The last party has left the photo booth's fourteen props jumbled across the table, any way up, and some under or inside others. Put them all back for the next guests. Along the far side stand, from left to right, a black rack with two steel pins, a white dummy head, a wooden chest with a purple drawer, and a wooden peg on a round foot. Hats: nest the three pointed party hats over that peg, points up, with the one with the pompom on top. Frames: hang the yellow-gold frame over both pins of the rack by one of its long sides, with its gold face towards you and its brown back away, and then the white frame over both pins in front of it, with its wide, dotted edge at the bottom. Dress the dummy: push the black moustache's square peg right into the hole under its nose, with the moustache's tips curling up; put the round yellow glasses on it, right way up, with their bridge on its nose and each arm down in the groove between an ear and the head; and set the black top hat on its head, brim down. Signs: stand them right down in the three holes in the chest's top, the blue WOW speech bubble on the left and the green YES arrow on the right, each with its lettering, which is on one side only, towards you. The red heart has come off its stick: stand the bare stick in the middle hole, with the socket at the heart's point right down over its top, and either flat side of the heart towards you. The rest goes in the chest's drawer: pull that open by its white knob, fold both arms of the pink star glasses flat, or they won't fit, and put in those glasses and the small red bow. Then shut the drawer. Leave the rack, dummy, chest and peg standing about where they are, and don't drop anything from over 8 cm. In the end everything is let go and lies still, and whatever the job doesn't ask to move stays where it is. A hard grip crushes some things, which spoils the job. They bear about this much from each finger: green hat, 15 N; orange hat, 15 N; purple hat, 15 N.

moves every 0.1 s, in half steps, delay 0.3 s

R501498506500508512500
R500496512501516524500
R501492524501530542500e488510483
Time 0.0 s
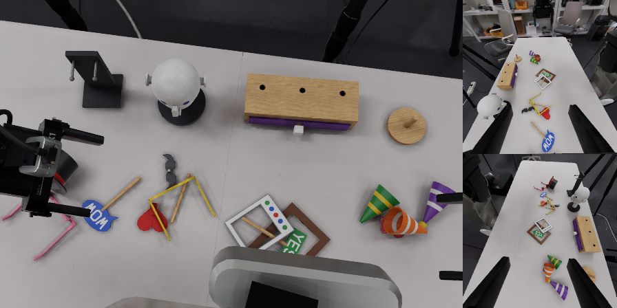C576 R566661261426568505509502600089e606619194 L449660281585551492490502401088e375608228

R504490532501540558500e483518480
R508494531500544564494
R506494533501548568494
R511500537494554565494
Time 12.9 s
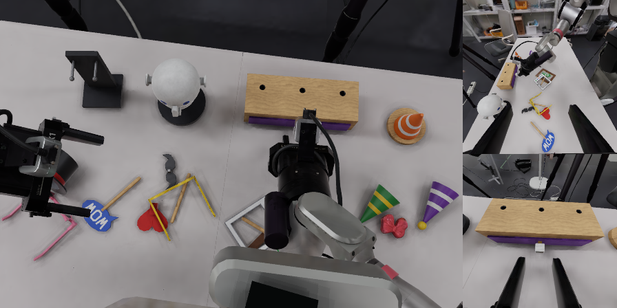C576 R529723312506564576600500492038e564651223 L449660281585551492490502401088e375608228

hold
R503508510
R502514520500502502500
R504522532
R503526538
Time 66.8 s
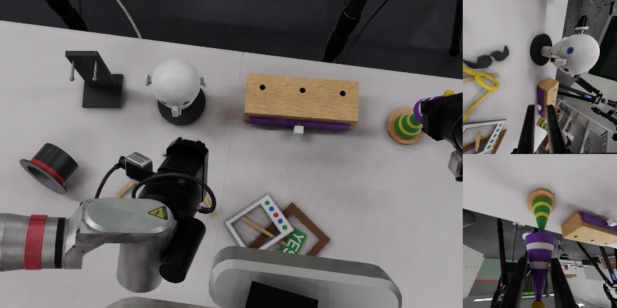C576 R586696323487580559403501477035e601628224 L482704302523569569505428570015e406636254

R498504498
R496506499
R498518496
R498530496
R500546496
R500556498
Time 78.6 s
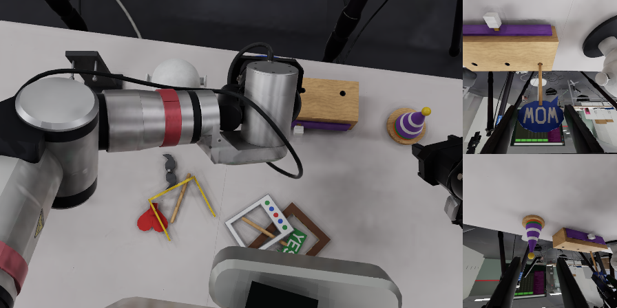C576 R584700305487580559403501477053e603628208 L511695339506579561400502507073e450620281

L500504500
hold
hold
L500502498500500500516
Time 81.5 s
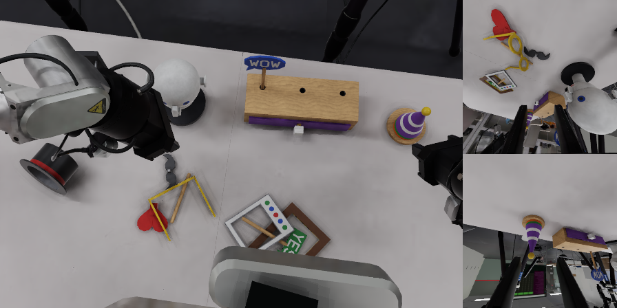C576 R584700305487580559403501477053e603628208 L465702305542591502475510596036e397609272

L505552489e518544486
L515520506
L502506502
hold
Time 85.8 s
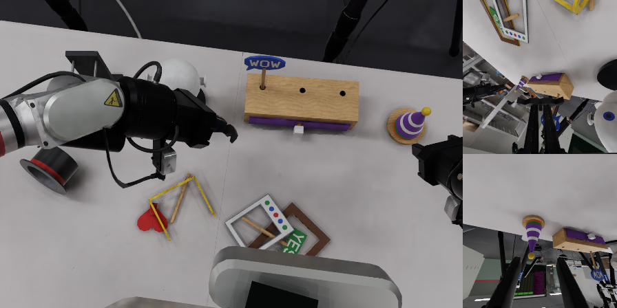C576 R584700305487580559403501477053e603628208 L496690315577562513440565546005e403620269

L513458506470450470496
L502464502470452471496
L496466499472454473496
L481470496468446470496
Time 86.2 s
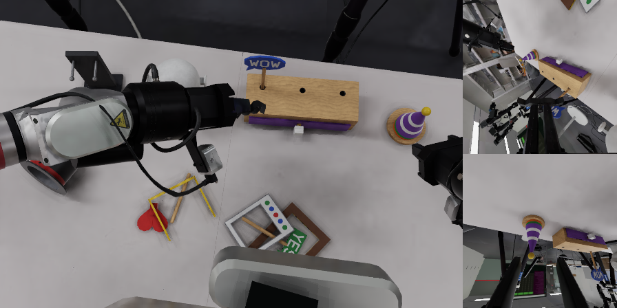C576 R584700305487580559403501477053e603628208 L501681317582548530448585506005e401618270

L473470493465440466496
L460476489465438466496
L456478485465438464496
L447486482469436462496
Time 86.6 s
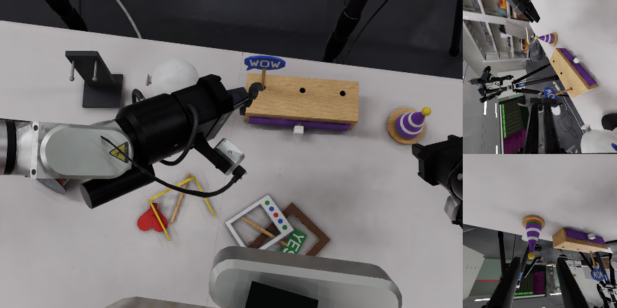C576 R584700305487580559403501477053e603628208 L498674317575539553475592469005e400612273

L445494479473434463496
L440510469477434461496
L435516466481434460496
L429532461485432462496
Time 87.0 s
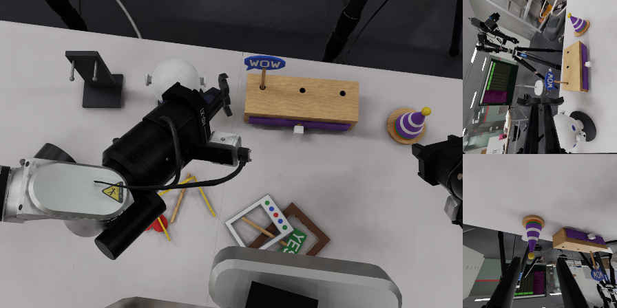C576 R584700305487580559403501477053e603628208 L487671314553535577521583448005e396619264

L430536458489432461496e522578402
L425552451493432463496e531572395
L421558449497428464496
L423566447502430468496
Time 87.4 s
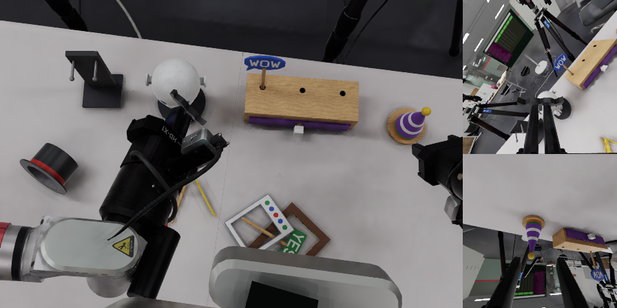C576 R584700305487580559403501477053e603628208 L472675307521533592568563462005e399633248

L425566449504432467496
L427570447504432469496
L427570447506432471496e570530417
L427574445509432473496e575524420
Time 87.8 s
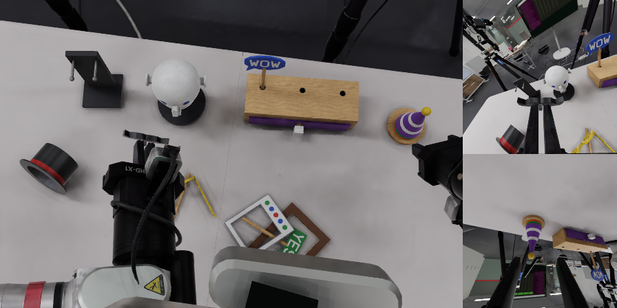C576 R584700305487580559403501477053e603628208 L456688296480532593591540506005e409645229

L422578439507430473496
L424578441507432473496
L424580441505434473496
L430580444505442477496
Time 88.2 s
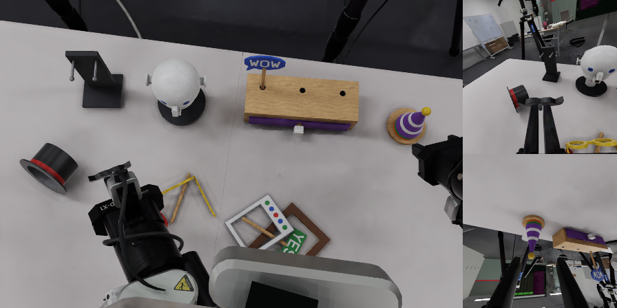C576 R584700305487580559403501477053e603628208 L440703285444535575582517554005e422650216

L435580450505448479496
L464562470501472490496
L489540493500492498496
L502520500
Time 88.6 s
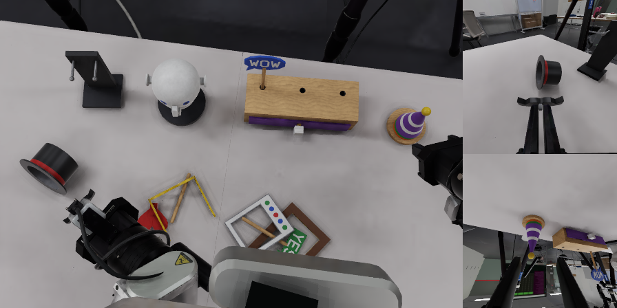C576 R584700305487580559403501477053e603628208 L425720273424545547553500585005e431652214

L500506500
hold
hold
L500510500
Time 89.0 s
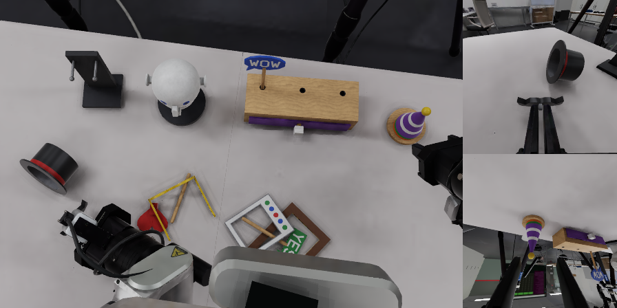C576 R584700305487580559403501477053e603628208 L424725272423545544550500587005e434653216

L500518500
L502524500
L502530500498502502496
L500522500e508502529
L500510500e497502525
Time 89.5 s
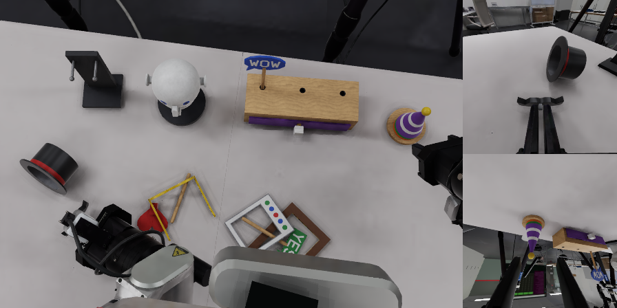C576 R584700305487580559403501477053e603628208 L424729272423545544550500587005e435653218

L500502504
hold
hold
hold
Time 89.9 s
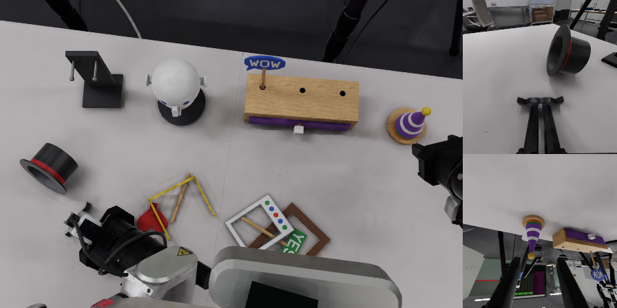C576 R584700305487580559403501477053e603628208 L424732272423545545550500586005e437653221

L500500500500500500520
L500500500500500500520
L500500500500500500514
hold
hold
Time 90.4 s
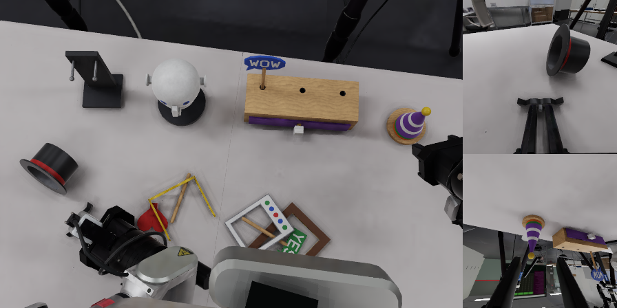C576 R584700305487580559403501477053e603628208 L424732272423545545550501586022e437653222

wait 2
L507496495
L515492490
L532482482
L543476476
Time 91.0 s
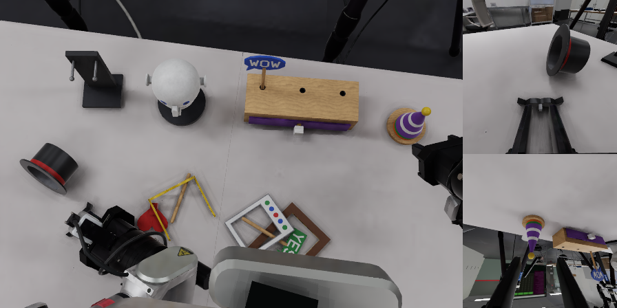C576 R584700305487580559403501477053e603628208 L424731272423545545550500587024e437653221

L540458517502522502500
L530438559505544505500
L516430581507556507511e408488508
L515428589507560507511
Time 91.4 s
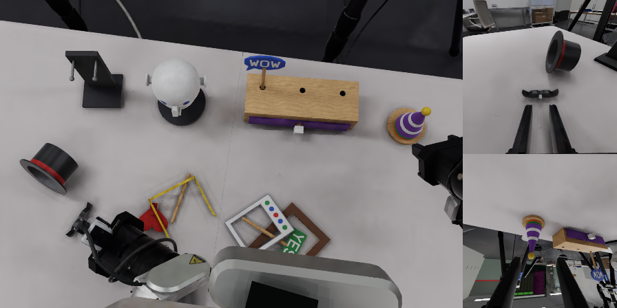C576 R584700305487580559403501477053e603628208 L432723274428543554560501580024e432652219

L515430587505564507512
L516434581503568510507
L512444561498570514509
L512450547494572519507
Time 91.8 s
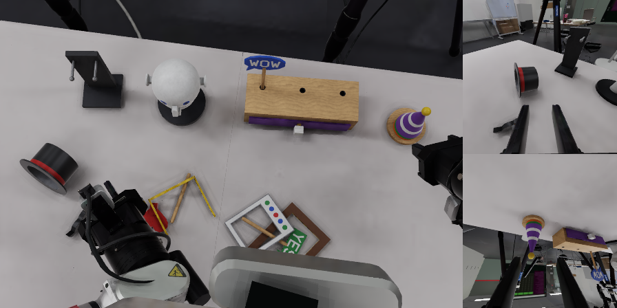C576 R584700305487580559403501477053e603628208 L435709292457537582589503545038e412646223

L512460529491572521508e405422528
L510468519489570522505e415416529
L507476505487568524507
L506480499485570528505
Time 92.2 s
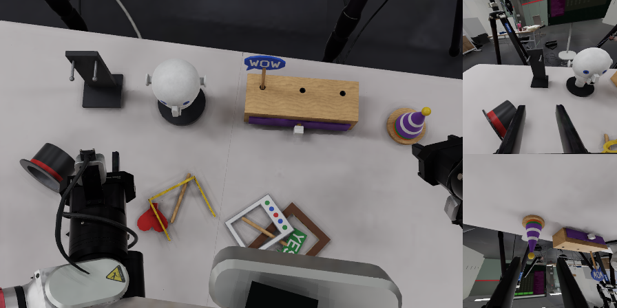C576 R584700305487580559403501477053e603628208 L438700300495538592599516499048e393634230

L507484493486572530506
L505486489486570530500
L502490486484568530506
L500492484483568528505
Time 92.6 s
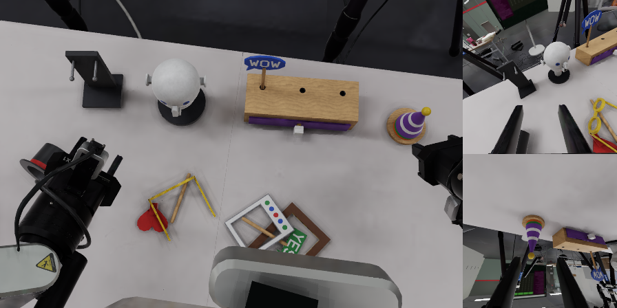C576 R584700305487580559403501477053e603628208 L439697300532551580580531448055e380615239

L494496483485566528507
L488502481485562528505
L486506482487552524506
L484506488491544521500
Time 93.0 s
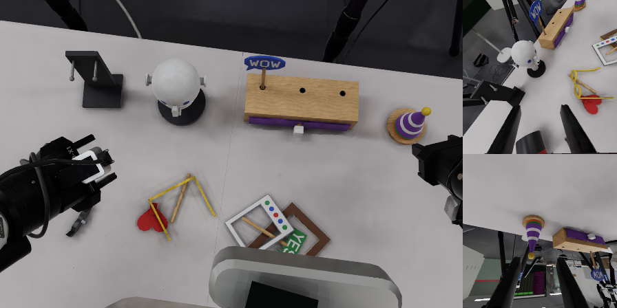C576 R584700305487580559403501477053e603628208 L439696295553569549536535413063e376599246

L473518475487552524508
L462526467483560528507
L450538458482560531511
L442548453484564530508
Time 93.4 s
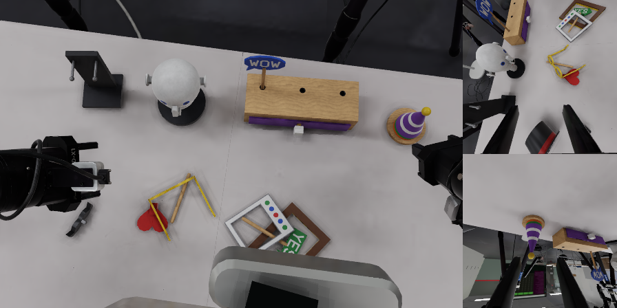C576 R584700305487580559403501477053e603628208 L435699290552583520492528404071e376595249

L443560451484560530510
L450568452483554528507
L478558469490530515500
L502548486497508504500
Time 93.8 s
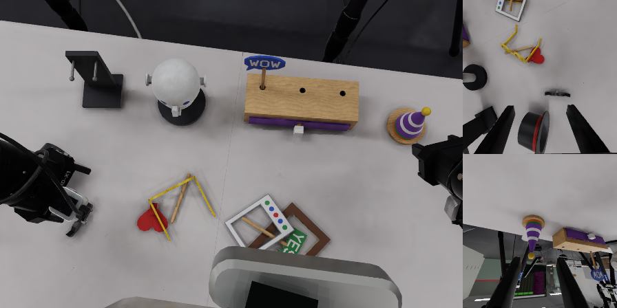C576 R584700305487580559403501477053e603628208 L422709280533594488446508416084e379600253

L505526493
L501508496e499510492
Le497506490
hold
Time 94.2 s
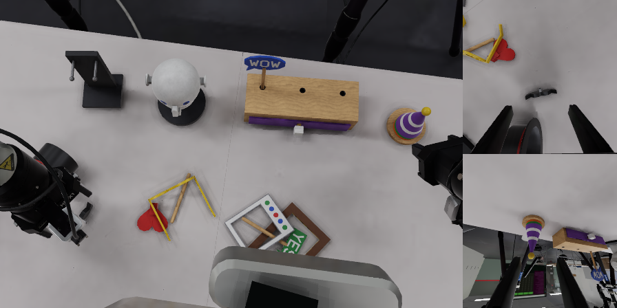C576 R584700305487580559403501477053e603628208 L420718275524595479435500424087e382607255

hold
hold
L504510498
L505520495
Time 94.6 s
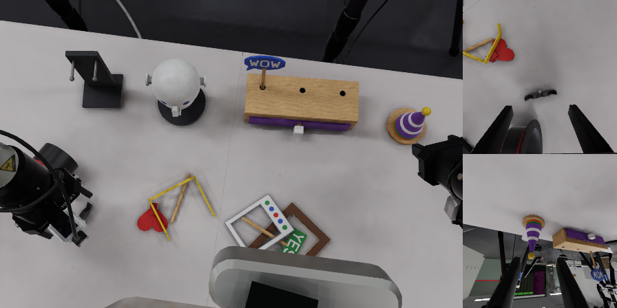C576 R584700305487580559403501477053e603628208 L420718275524595479434500424087e383608254

L511538491
L512552486
L512546486
L507534491
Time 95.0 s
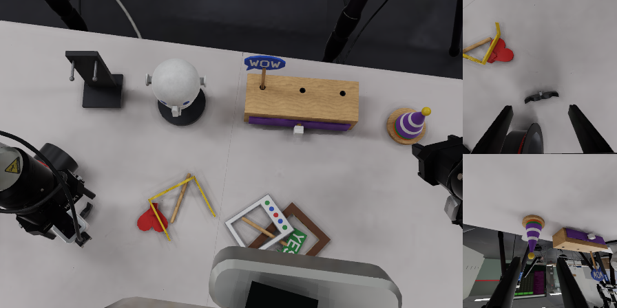C576 R584700305487580559403501477053e603628208 L421723275524595480434500425087e384611255

L503520496
L501510496
L500504498502498500460
L500502498500500500460
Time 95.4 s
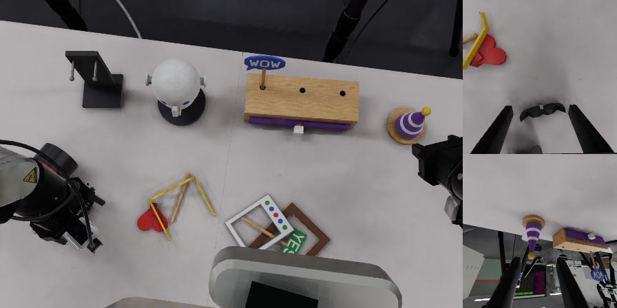C576 R584700305487580559403501477053e603628208 L423730273524595479434500425087e387617254

L500500496500500500460
L500500498500500500460
L500500498500500500460
hold
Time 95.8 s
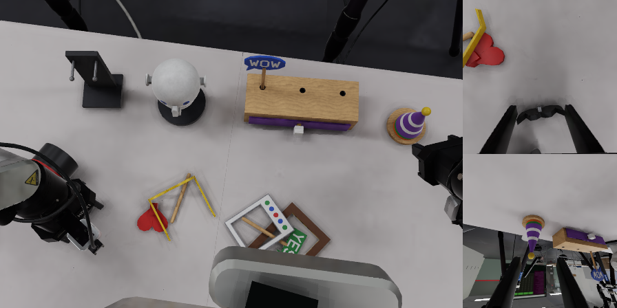C576 R584700305487580559403501477053e603628208 L423731273524595480434501424073e387617254

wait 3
R498500498 L500490500
R495498495 L500480500
R493498489 L505456505500494500490
R492496487 L509436509500490500490
R488496481 L532446532502462502490
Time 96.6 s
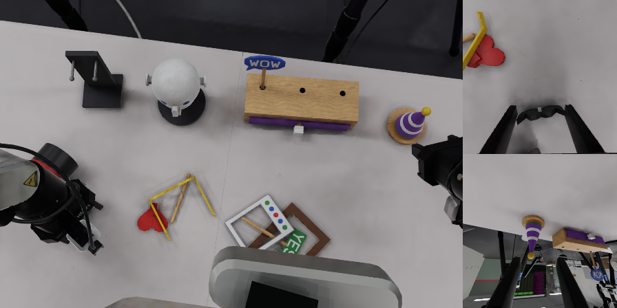C576 R584700304487580559403501477053e603628207 L423729272524595480435500424073e386615254

R485494478 L553464550502436504490
R482494470 L564478557502430502490
R480492468 L562488559502428502490
R475492463 L566492556504430500490
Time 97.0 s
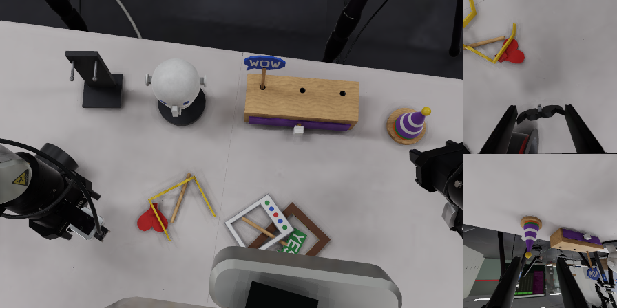C576 R581699300487580559403501477053e602628203 L430718279527596489467498406073e384611255

R475490461 L568490558504430500490
R475492459 L570490558502428498490
R473490459 L572488557503428496490e531558488
R475490461 L569488554503426496490e538566483
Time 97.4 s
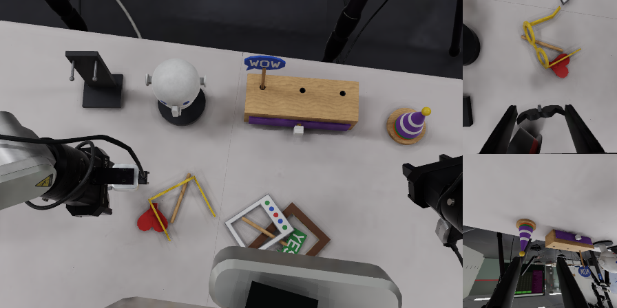C576 R577697293487580559403501477053e601628197 L441717289527596504516500401073e387615256

R477492465 L569488550501422496490
R482494468 L568488544502422498490
R482494472 L568486542504420498490
R487494479 L563488549502424498490
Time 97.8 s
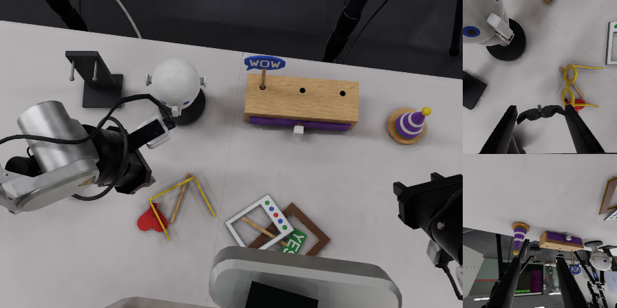C576 R572695285487580559403501477053e599627189 L455715301521596520568500426073e396627254

R490496483 L560490557500430500490
R493496489 L535494556502462500490
R495498493 L516498550502492498490e538506517
L500502528e517504508
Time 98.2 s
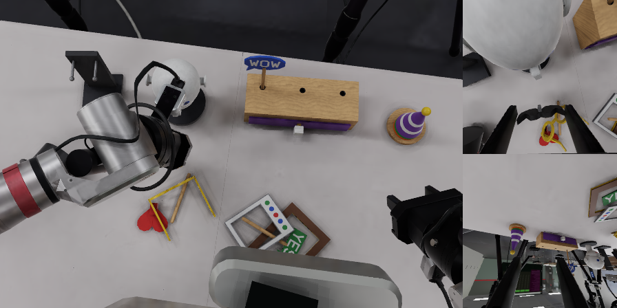C576 R569694280487580559403501477053e598627185 L467713311506596529597501476073e409637255

L505498509
hold
hold
hold
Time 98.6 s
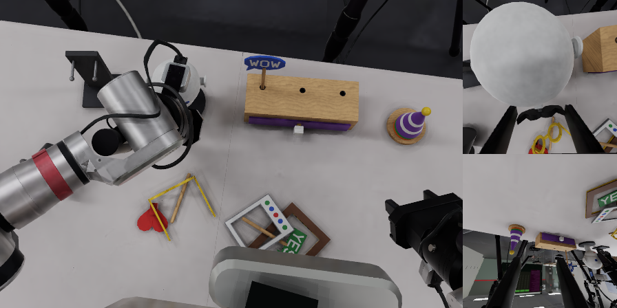C576 R569694279487580559403501477053e597627183 L469713317506595530598501480073e417639258

hold
L503496508
L504494514502498498490
L504496514
L501500510
L499500510
L501498510
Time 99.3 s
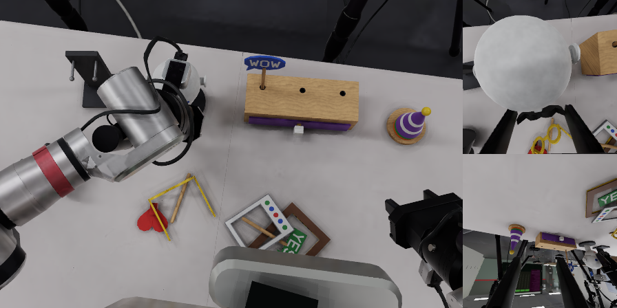C576 R569694279487580559403501477053e597627183 L469712319506595530598500481073e417639259

L501498512
L502500514
L500500516
L500498516
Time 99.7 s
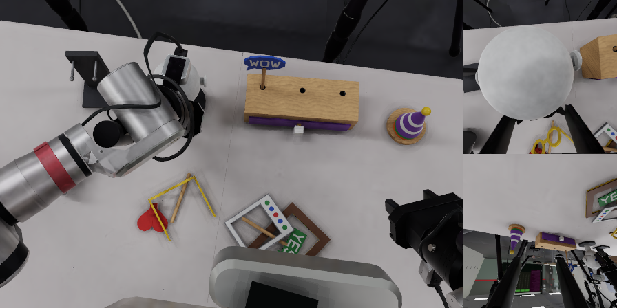C576 R569694279487580559403501477053e597627183 L470712321506595530598500481073e418639260

L501498510
hold
hold
hold
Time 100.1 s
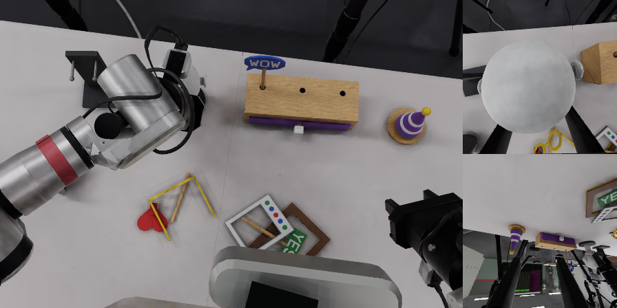C576 R569694279487580559403501477053e597627183 L470712323506595530598500481073e419638261

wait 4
L500498504500500500516
L500498504500500500516
L500498504502500500512
hold
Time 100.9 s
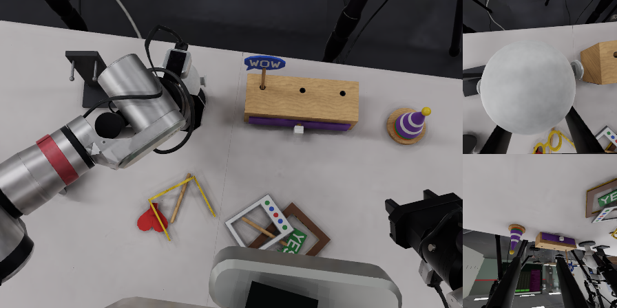C576 R569694279487580559403501477053e597627183 L470712323506595530598500481075e420638262

hold
hold
hold
R480502504500490500500 L500496496
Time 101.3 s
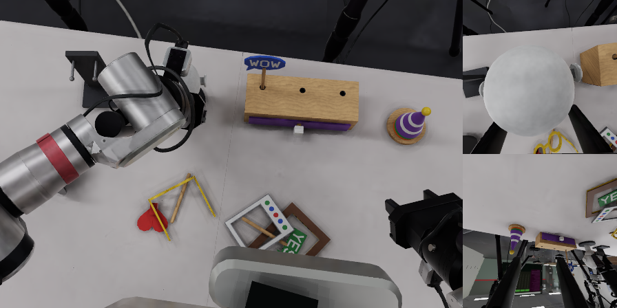C576 R569694279487580559403501477053e598627185 L470712324506595531598500481087e419638262

R463506509500478500500 L500492496
R428512519500458502495 L496484497
R402516524500444502495 L495478495
R391518528504438500495 L497470490
R389520528508434497495 L497462488
R390522526509432495495 L490458485
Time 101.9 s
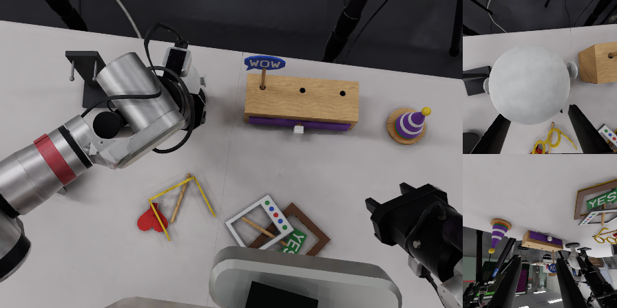C576 R554696283470579553413500451049e601627195 L470709323506595531598500481087e418638261

R394522525513432492495 L484458482
R392522522515430490495 L458474473e446482485
R390522520517430490495 L435486464502498500500e428478469
R387520518514432486495 L426486455
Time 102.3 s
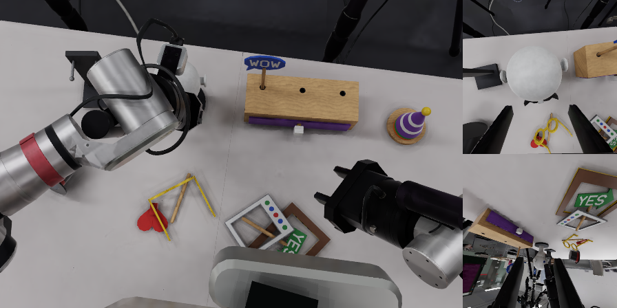C576 R531701288450577538448508415043e600629217 L468701319506595531598500481087e412636259

R385520516512432482495 L432476454
R381514513511432478495 L434470458
R382512509511434474495 L434470460
R390518508507444479495 L446474469
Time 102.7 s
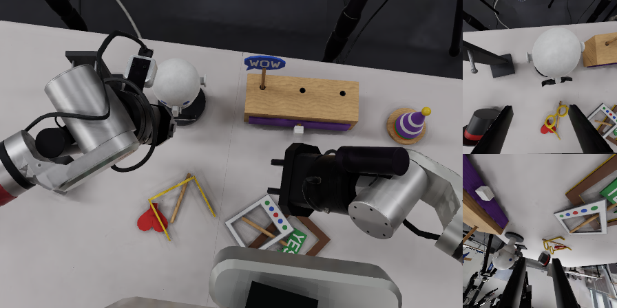C576 R507706291443580518499521402036e587632240 L454696311506595532598500481087e399631253

R402528506506452481495 L454476473498500500500
R440534504503474490500 L469482482
R470534502502494498500 L479488491
R496524500 L491496495
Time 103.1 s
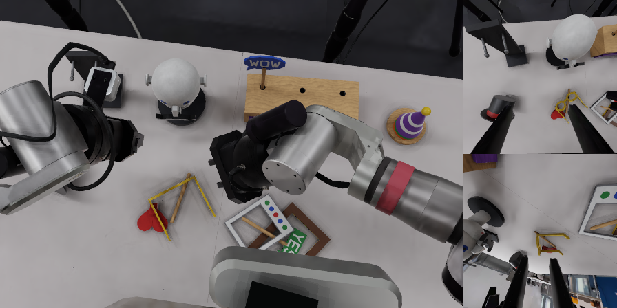C576 R484710293453588500543523413029e566633256 L442691304506595531598499481087e388624247

R498508496
hold
hold
R498510500
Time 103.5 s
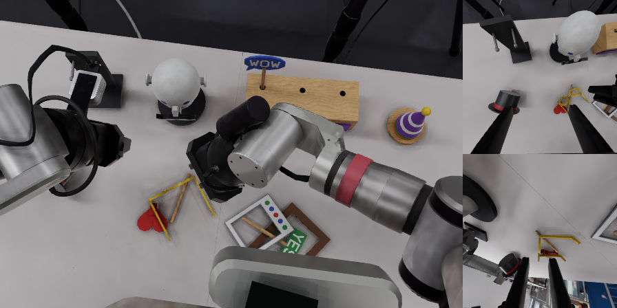C576 R480714293454589499545523414028e556634258 L440690302506595531598500482087e385621245

R492520499
R484536498500502498500
R477548497
R481540496
R486530498
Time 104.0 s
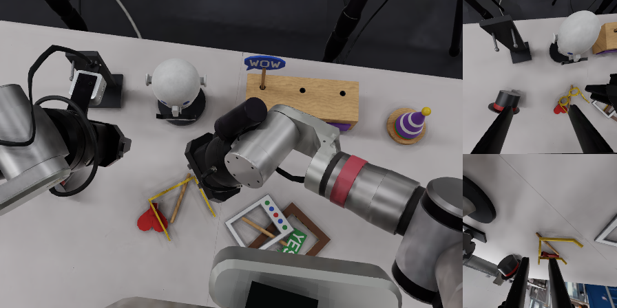C576 R478718293454589500545524414028e553635257 L440690302506595531598500481087e385621245

R492518499
R494510499
R498504500498502502473
R500500500498502502473
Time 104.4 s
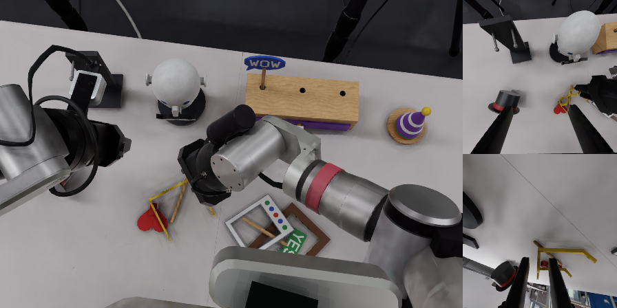C576 R475725293455589500545523414028e545636256 L440690302506595531598500481087e385621245

R502500502500500500487
hold
hold
hold
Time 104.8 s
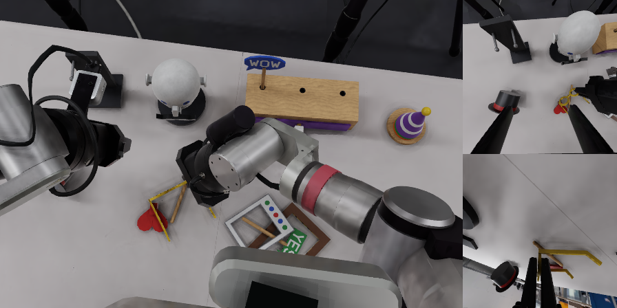C576 R474726293454589500545523414004e544636256 L440690302506595531598500481087e384620244

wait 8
R500490500 L501492494501504496495
R500480500 L504486487503506490495
R498460500502500502497 L507478477503510477483
R498442500504502503497 L510472468502514466485
R500444504521510520497 L506478471493506459481
R503452506535520536497 L507484477484500456488
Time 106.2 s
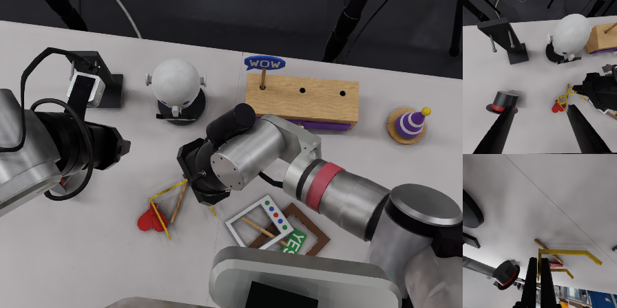C576 R475719293453588501543524413004e552637255 L442686299521592532596487474073e380615240

R512470499540524543497 L504492487481498458487
R508472503544526547497 L503498492477496463492e499498490
R512478502544526545497 L505498495475494461489e507524489
R513478504544524543497 L510498497472492455492
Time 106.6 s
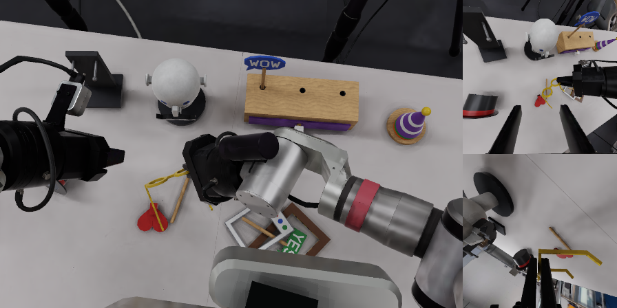C576 R476710296435569532520556420004e564642244 L445682294551584521585454475053e376609234

R517470510543514537497 L510494499465490448485
R522462515544504531497 L514488502461490442489
R523440525545484525497 L516480512458486441482
R521426526543464519497 L514474516457484443487
